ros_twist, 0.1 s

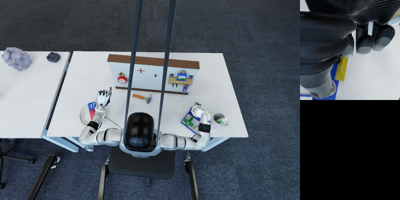R 245 -359 136, -22 -58 -78, 67 49 -55, 35, tips -39 70 131, -38 118 130, -32 75 77, -47 78 73, -57 81 60. L 311 236 219, 93 -34 -17, 10 -22 97, 35, tips 12 74 133, 10 121 131, 14 81 76, 29 84 75, 42 84 66. Camera -196 -47 1057, 48 3 -88, 9 -100 2

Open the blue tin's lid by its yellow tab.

right_twist: {linear: {x: 0.043, y: -0.027, z: -0.011}, angular: {x: 0.00, y: 0.00, z: 0.00}}
right_gripper: {position: 0.035}
right_thumb: {thumb_x: 0.000, thumb_y: 0.000, thumb_z: 0.000}
right_index: {index_x: 0.000, index_y: 0.000, index_z: 0.000}
right_middle: {middle_x: 0.000, middle_y: 0.000, middle_z: 0.000}
right_ring: {ring_x: 0.000, ring_y: 0.000, ring_z: 0.000}
right_little: {little_x: 0.000, little_y: 0.000, little_z: 0.000}
left_twist: {linear: {x: 0.000, y: 0.000, z: 0.000}, angular: {x: 0.00, y: 0.00, z: 0.00}}
left_gripper: {position: 0.036}
left_thumb: {thumb_x: 0.000, thumb_y: 0.000, thumb_z: 0.000}
left_index: {index_x: 0.000, index_y: 0.000, index_z: 0.000}
left_middle: {middle_x: 0.000, middle_y: 0.000, middle_z: 0.000}
left_ring: {ring_x: 0.000, ring_y: 0.000, ring_z: 0.000}
left_little: {little_x: 0.000, little_y: 0.000, little_z: 0.000}
